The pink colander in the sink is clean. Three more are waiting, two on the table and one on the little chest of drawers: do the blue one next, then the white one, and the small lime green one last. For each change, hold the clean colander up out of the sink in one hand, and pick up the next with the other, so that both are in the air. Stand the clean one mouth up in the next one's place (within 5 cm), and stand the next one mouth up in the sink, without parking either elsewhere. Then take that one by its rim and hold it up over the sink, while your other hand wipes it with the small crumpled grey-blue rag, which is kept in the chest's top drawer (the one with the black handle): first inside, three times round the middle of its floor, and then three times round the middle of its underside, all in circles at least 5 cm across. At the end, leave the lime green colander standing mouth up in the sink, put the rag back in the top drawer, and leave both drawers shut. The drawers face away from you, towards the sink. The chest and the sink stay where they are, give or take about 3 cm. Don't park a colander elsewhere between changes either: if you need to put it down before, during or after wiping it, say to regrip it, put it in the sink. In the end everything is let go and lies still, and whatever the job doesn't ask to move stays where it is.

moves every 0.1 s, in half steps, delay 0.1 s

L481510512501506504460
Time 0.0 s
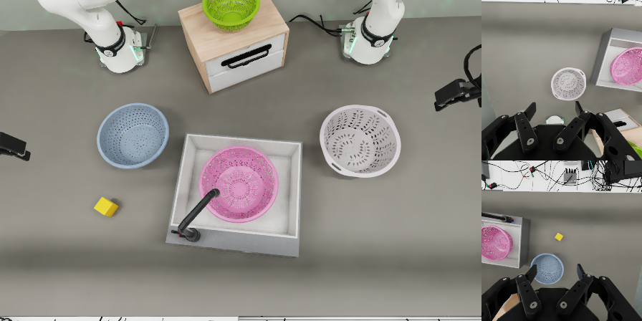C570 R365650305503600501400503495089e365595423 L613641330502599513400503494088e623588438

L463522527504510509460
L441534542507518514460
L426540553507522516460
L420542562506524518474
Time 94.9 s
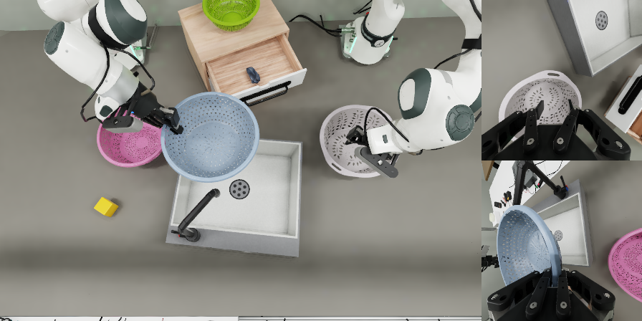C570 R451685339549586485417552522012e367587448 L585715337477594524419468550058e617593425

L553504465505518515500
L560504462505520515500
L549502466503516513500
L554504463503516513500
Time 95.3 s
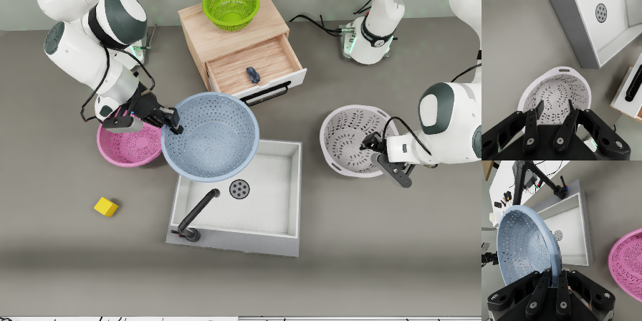C570 R451685339549586485417552522012e367587448 L597717332475592529428462558058e620597418

L557506464503518513500
L567506460503522513500
L555504465504518509500
L559508464504520509500
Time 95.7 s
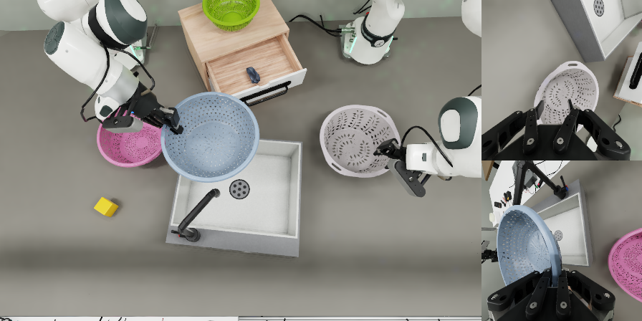C570 R451685339549586485417552522012e367587448 L607718327473591532436458564058e623601412

L557510466503520507500
L557510468503520507500
L552508471503518507500
L540504476503514505500
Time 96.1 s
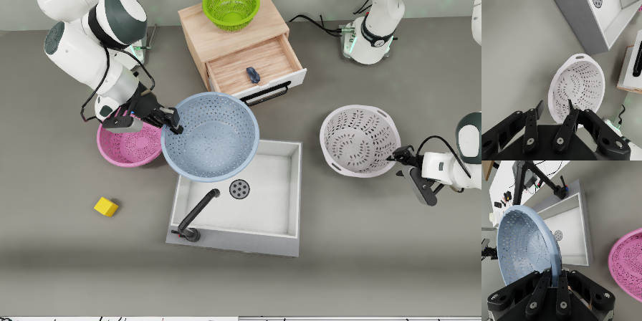C570 R451685339549586485417552522012e367587448 L616721323473589536444455570058e626606406

L522510486502510502500
L505512495502506502500
L495514503
L492512506
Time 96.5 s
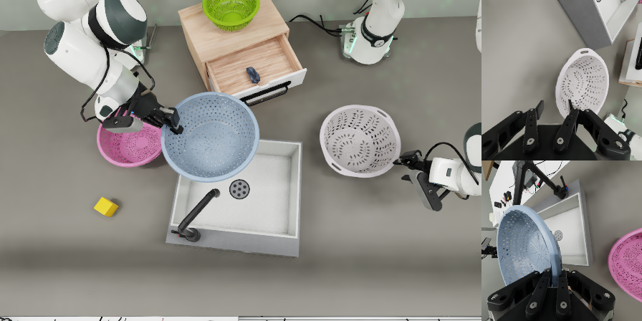C570 R451685339549586485417552522012e367587448 L621723321473588538448453572058e628610402

L490512506
L490512506
L490514506
L488512506
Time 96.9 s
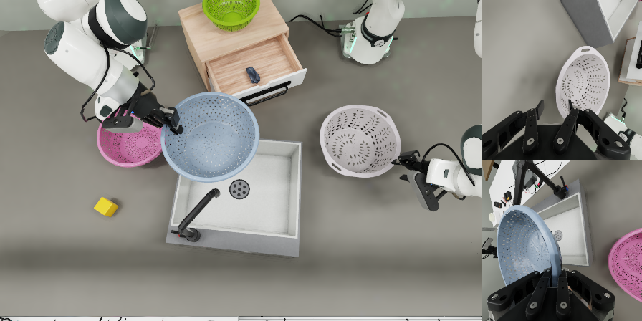C570 R451685339549586485417552522012e367587448 L621726322473588539449452571058e628611401

L489508504
L488504506
L489500504
L489498504
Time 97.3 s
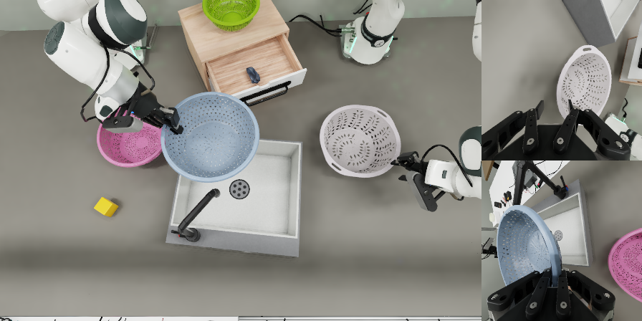C570 R451685339549586485417552522012e367587448 L621727322473588539449452572058e628611401

L489498504
L488498506
L490496506
L494494507
L499490506
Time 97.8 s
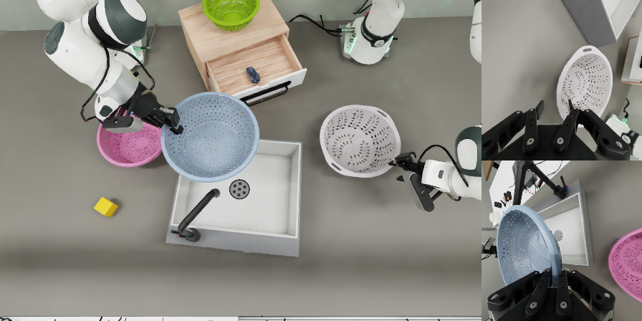C570 R451685339549586485417552522012e367587448 L619728322473588539450453572058e627611401

L501490504
L502492502
L500496500
hold
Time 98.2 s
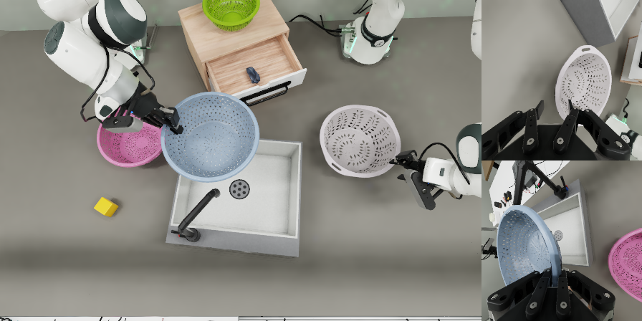C570 R451684339549586485417552522012e367587448 L620727323473588539449453572058e627610402

L494502499
L494504499
L497504497
hold
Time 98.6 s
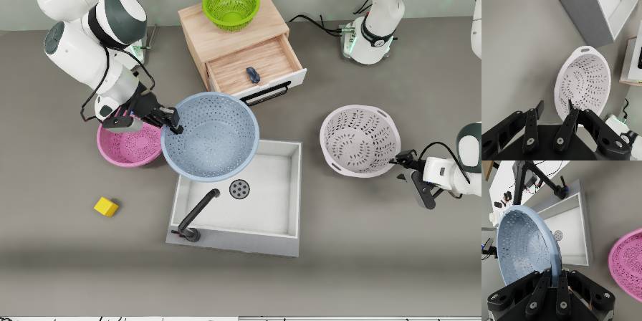C570 R451684339549586485417552522012e367587448 L619726323473588538449453572058e627610402

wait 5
L493514503
L486526509
L480546518
L476560525
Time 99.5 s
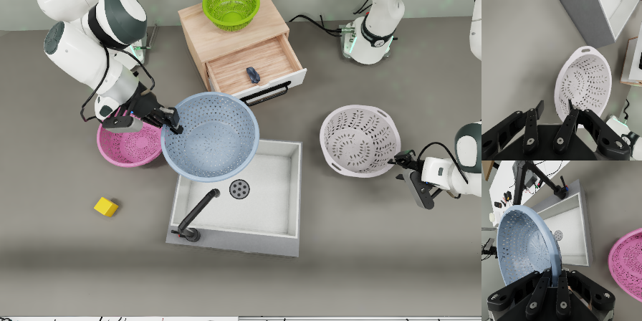C570 R451684339549586485417552522012e367587448 L619727323473588538449453572058e627610402

L475568529
L474568531
L477562530
L478554526
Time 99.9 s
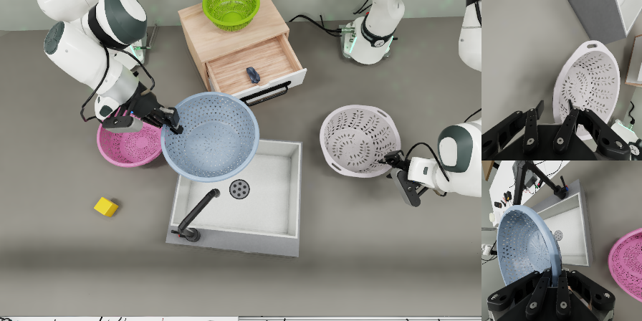C570 R451684339549586485417552522012e367587448 L616738327473588538449453572058e625611401

L479544522
L480536518
L485522513500502502481
L488512508500502502481
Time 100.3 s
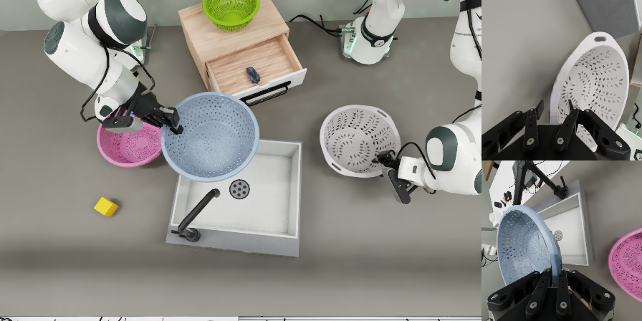C570 R451684339549586485417552522012e367587448 L614745330473588538449453572058e624612400

L489504502500502502481
L490500500
L490500500
L492500500
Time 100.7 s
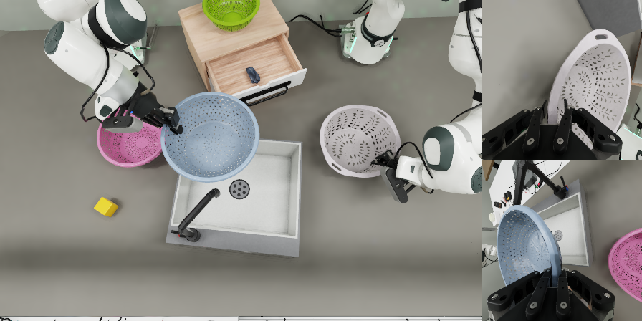C570 R451684339549586485417552522012e367587448 L613746331473588538449453572039e624612400

hold
hold
hold
L504500501
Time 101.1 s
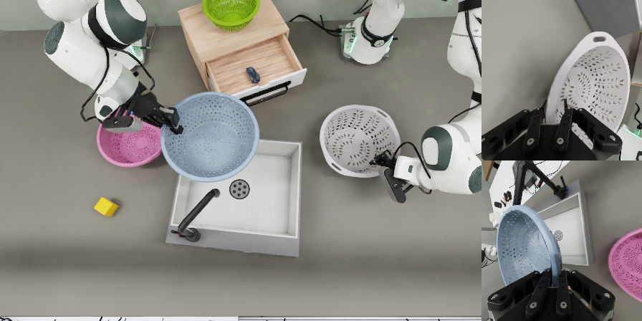C570 R451684339549586485417552522012e367587448 L612746331473588538450453573039e624612400

hold
hold
hold
L500498500
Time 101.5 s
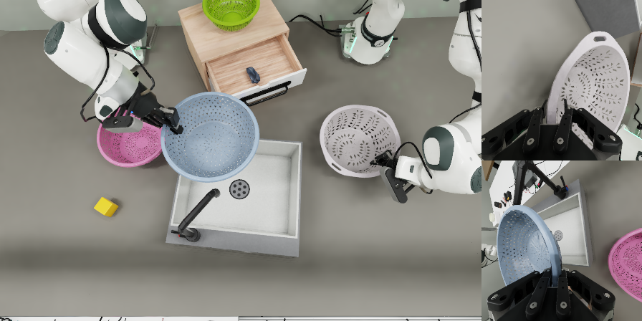C570 R451684339549586485417552522012e367587448 L612746331473588538450453572039e625612400

L502496500
L502496498500500498460
L502496498500500498460
L502496498500500498461
L502496498500500498478
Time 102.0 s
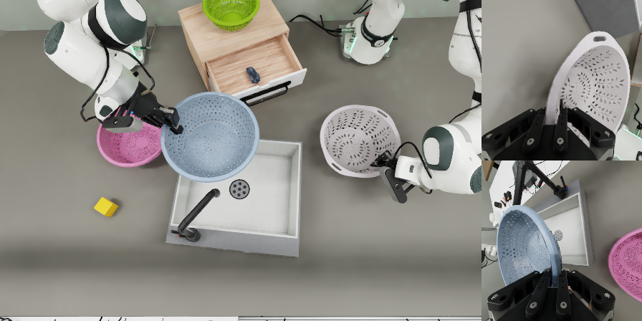C570 R451684339549586485417552522012e367587448 L612746331473588538450453573019e625612400

L502496500500500498484
L502496500500500498484
L502496500500500498484
L502496500
L502496500
L502496500
L502496500
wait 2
L502472498
L502446498
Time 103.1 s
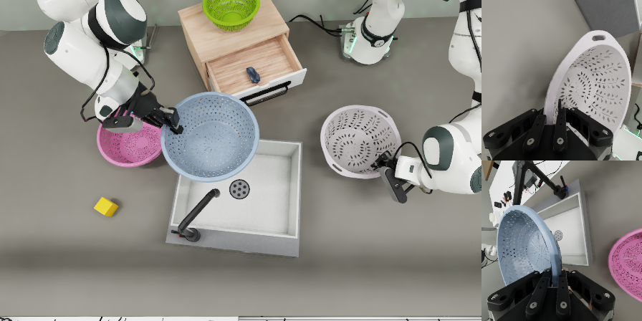C570 R451685339549586485417552522012e367587448 L612746331473588538450453573016e625612400

L503418476502488498490
L506398454502476500490
L511402427502462500490
L515416407502452502490
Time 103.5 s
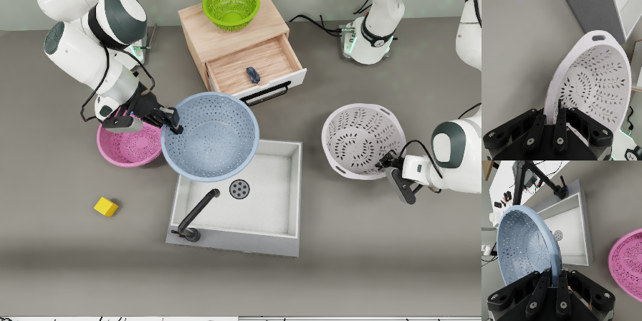C570 R451685339549586485417552522012e367587448 L613735327472589536444454569016e625609403

L511430396501446504490
L504440390502444509490
L501444385502444509490
L502446384502444509490
